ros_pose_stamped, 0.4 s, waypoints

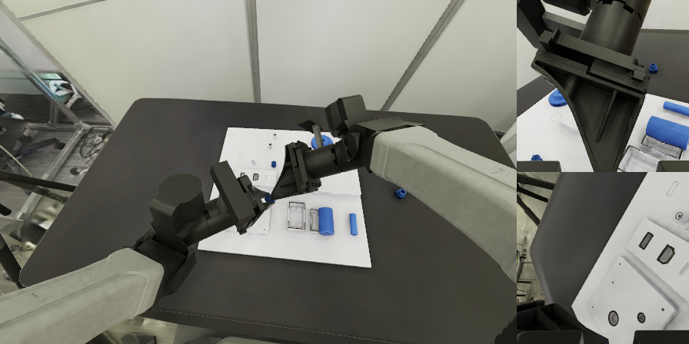R 399 8 94, 0 84 -54, 46 -48 -75, 6. L 392 29 88, 56 -79 -25, -83 -54 -17, 17. Camera 191 13 515, 54 8 -84, 8 -100 -4
right_pose: {position: {x: 0.3993, y: 0.0084, z: 0.0937}, orientation: {x: -0.852, y: -0.209, z: -0.114, w: 0.467}}
right_gripper: {position: 0.0062}
left_pose: {position: {x: 0.3922, y: 0.0288, z: 0.0877}, orientation: {x: 0.668, y: -0.422, z: 0.567, w: 0.232}}
left_gripper: {position: 0.0174}

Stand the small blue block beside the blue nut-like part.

right_gripper: {position: 0.0009}
left_pose: {position: {x: 0.3922, y: 0.0288, z: 0.0877}, orientation: {x: 0.667, y: -0.423, z: 0.567, w: 0.233}}
left_gripper: {position: 0.0060}
